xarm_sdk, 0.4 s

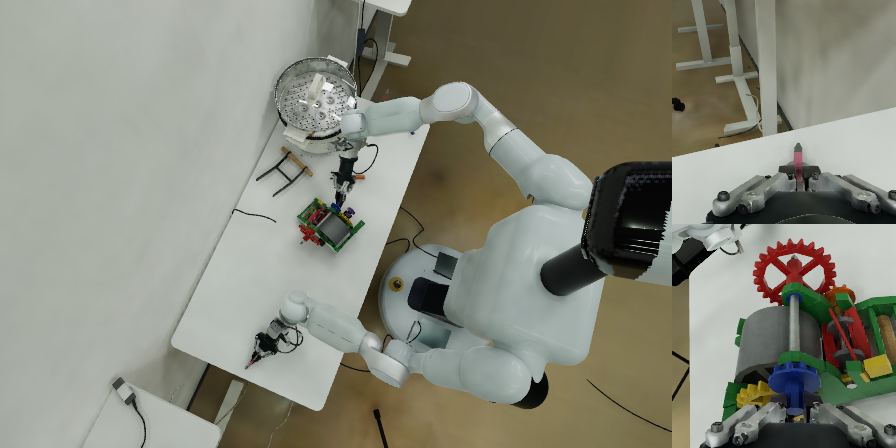R 518 -131 87, -12 79 -60, 78 -30 -55, 16. L 598 499 13, 30 82 -50, 94 -34 0, 7. Camera 390 213 1336, 9 -21 -97, -93 -37 0
right.set_servo_cartesian([518.0, -130.9, 86.8, -137.2, -35.3, 40.6])
right.set_gripper_position(146)
left.set_servo_cartesian([597.6, 498.8, 12.8, -179.8, -60.2, 69.8])
left.set_gripper_position(65)

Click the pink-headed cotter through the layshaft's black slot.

right.set_servo_cartesian([518.1, -130.9, 87.0, -137.1, -35.4, 40.7])
right.set_gripper_position(0)
left.set_servo_cartesian([597.8, 497.3, 14.4, -180.2, -60.3, 70.0])
left.set_gripper_position(0)
